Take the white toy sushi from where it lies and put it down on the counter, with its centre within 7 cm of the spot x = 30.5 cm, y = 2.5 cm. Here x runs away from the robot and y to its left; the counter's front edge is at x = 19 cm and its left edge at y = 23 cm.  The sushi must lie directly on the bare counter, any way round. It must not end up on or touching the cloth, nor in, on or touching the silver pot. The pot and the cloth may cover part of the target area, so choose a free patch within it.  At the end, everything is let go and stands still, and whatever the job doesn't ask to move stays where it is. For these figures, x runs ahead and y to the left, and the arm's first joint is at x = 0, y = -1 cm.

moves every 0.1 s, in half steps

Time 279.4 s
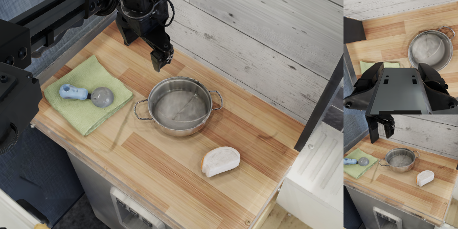C559 R490622348504599515433492574052

R517508477499508498500
R539516455499512494500
R535512460500512496500
R538512458501514493500
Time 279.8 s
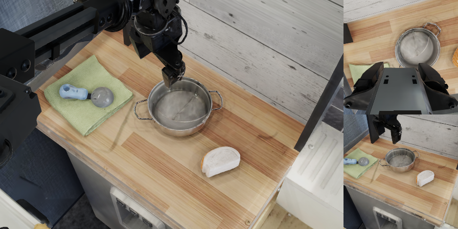C559 R495624343505599513438493578052

R542516452501514493500
R543518446499516494500
R548518446501516493500
R547520444501516493500
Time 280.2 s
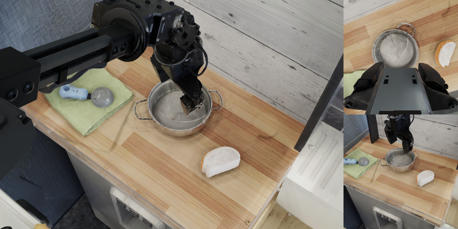C559 R503628333510599512448495585052

R542520447499516494500
R541518450499514494500
R538516456499512494500
R532516459499510494500
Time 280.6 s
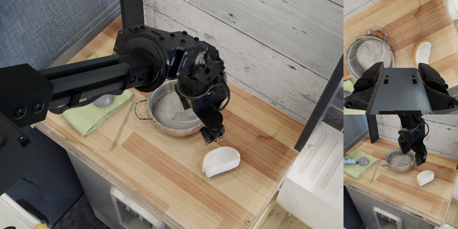C559 R510631324514599510458497591052

R525512470499506494500
R521510477500504496500
R519508480500504496500
R516510480
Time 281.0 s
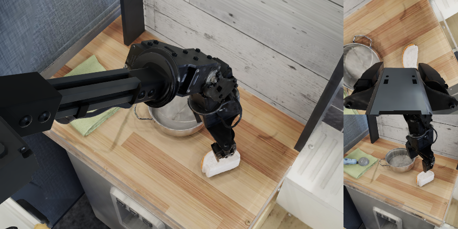C559 R513632320516598509462497593052

R514510483498502497500
R512508484
R510508485498502497500
R510508485
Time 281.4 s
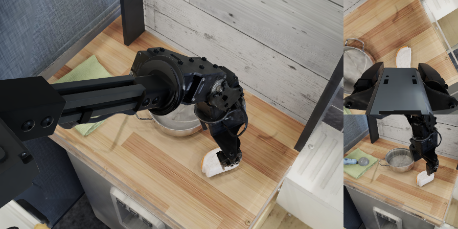C559 R515633317517598509464498593052

R511510487498502497500
R509508491
R504506495
R503504496
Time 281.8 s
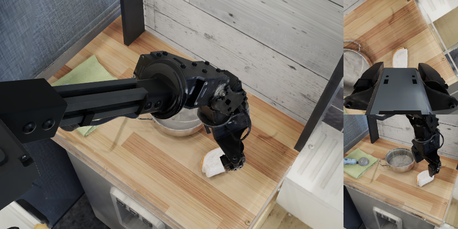C559 R516633316519598508465499594052

R503504496
R501504497
hold
hold
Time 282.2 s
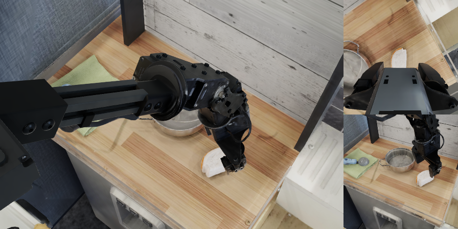C559 R517633316519598508464499593052

hold
R497518504
R495534507501498502500
R493544504
R494542501
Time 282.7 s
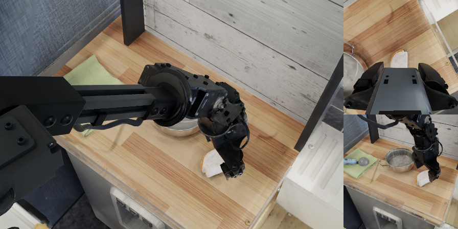C559 R517640316520598509464499593052

R496536500
R497528502
R497522502
R497518502
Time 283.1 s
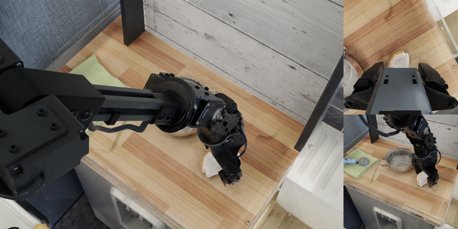C559 R517645316519598509464499593052

R497510502500500500460
R497504502500500500460
R497500502500500500461
R497500504500500500472
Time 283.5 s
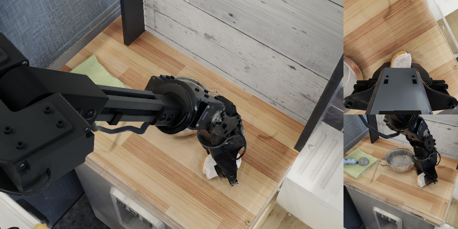C559 R517646316519598508464499593028

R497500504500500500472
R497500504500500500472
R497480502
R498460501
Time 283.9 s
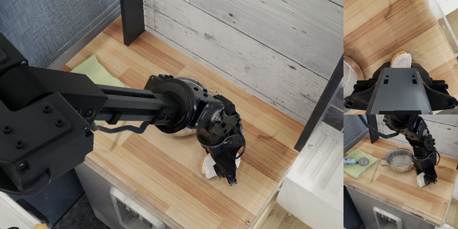C559 R516645316518598507464500593028

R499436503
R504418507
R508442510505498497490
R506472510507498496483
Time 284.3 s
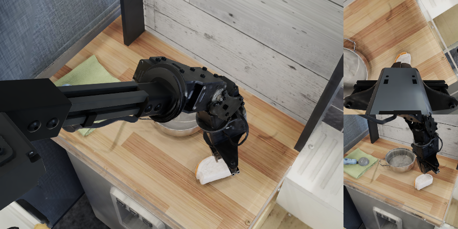C559 R516635315518598506464500593000

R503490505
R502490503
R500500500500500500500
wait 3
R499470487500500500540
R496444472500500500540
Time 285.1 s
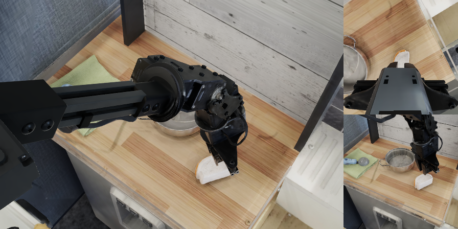C559 R515633314517598505463501593020

R501454481503502498540
R504480491503504498521
R501496497500502500508
R501496497
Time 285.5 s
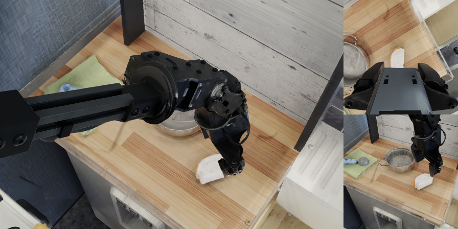C559 R515629312518598506464501593050

hold
hold
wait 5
R497518506502504499500
R493538508503508498500
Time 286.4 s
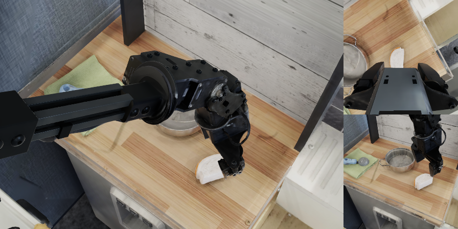C559 R516629313520598508466499594050

R490544508502508499500
R486546503499506503500
R490548503
R493550499
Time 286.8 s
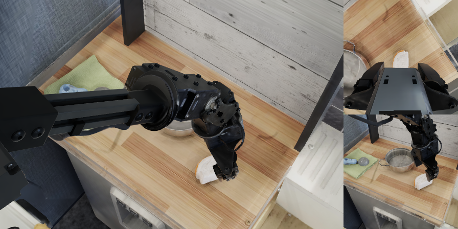C559 R515636314521597509471497596050

R494552497
R494554497
R495544498
R492536498
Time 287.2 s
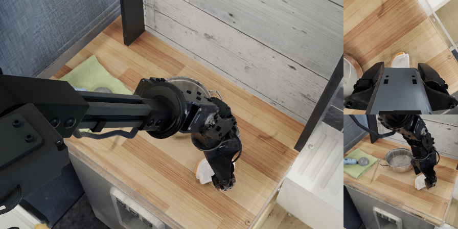C559 R515643314520597509471497596050

R493522499497498502460
R493514499497498502460
R493510499496496500462
R493510499497496499472
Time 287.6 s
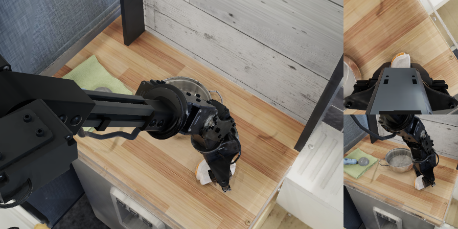C559 R515644314521597508471498596028

R493510499498498501472
R495508498498498501472
R495488498
R495468498
R498440501
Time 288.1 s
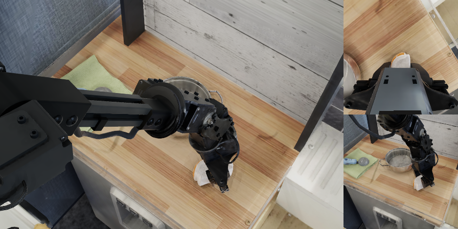C559 R514643313519598505471500596028

R502420503
R504442507
R508468510507500496490
R503488505
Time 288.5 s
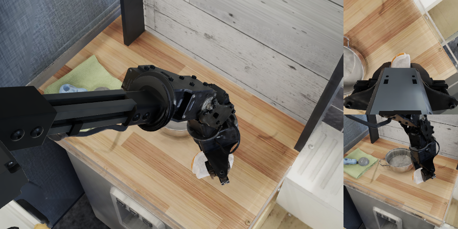C559 R513636313519598506471500596028

R505490504
R506490506
R505490504
R505492504
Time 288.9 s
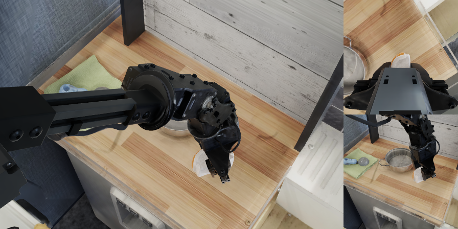C559 R513635313519598506471499596028

R503494501
hold
hold
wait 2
R472500499
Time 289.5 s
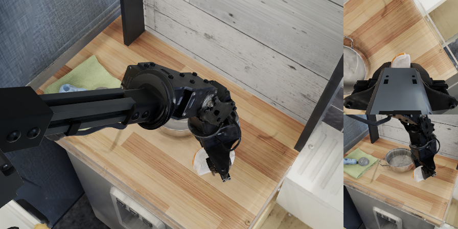C559 R513634313520598507471499596028

R444500499
R426500507
R421502510
R437502510497494499490
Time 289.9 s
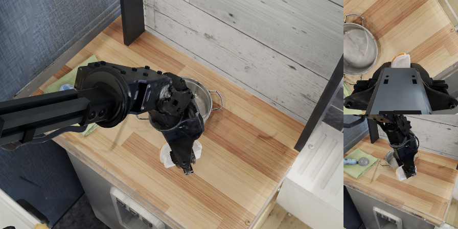C559 R501633316519598509472497596028

R440508520497494499490
R443512525
R453512519496494500490
R469526510496494500490
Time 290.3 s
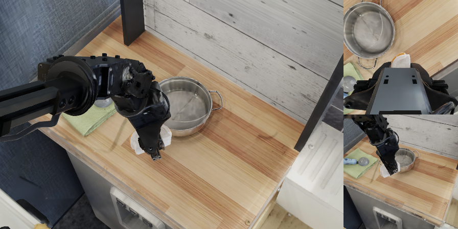C559 R492634321520598510471496596028

R481538503
R483542498494498501490
R486534499494498501490
R492528498
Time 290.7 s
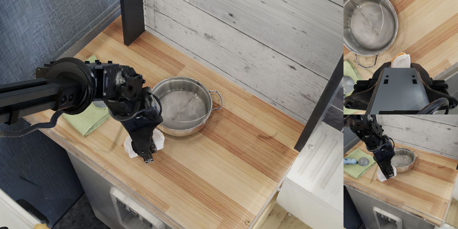C559 R490639322519598509471497596028

R493528495
R495526491
R494524494
R495524496
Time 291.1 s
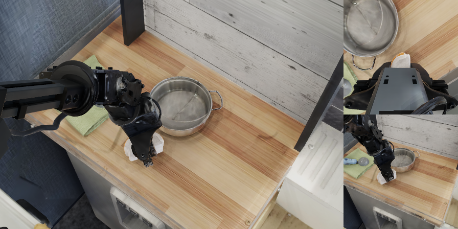C559 R490642322520598509471497596028

R496526493
R496520493
R495514491
R496508493
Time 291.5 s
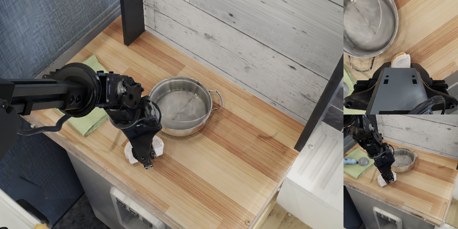C559 R490644322520598508471498596028

R496508493
R497508495
R496508493
R497506495
R499504498
